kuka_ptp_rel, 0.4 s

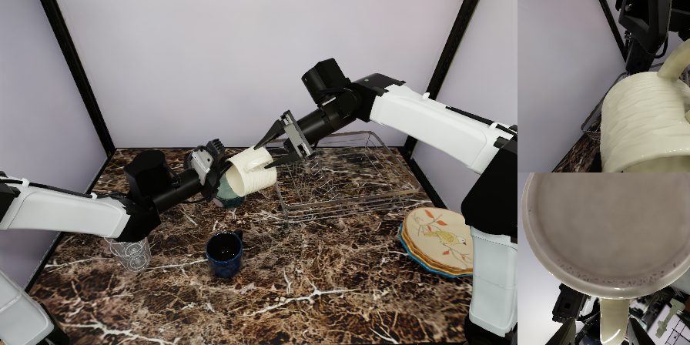R joints 39 114 115 -53 -54 91, 296 1 306, -20 86 -46, -63 -47 -61, 43. L joints -39 91 41 51 10 26, 341 80 255, 65 -76 2, -68 -59 -44, 6. Camera -179 20 667, 76 -1 -65, -1 -100 0

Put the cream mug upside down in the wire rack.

R: PTP_REL {A1 0.05, A2 0.35, A3 0.65, A4 -0.64, A5 0.10, A6 -0.21}
R: GRIP(35.4)
L: GRIP(0.0)
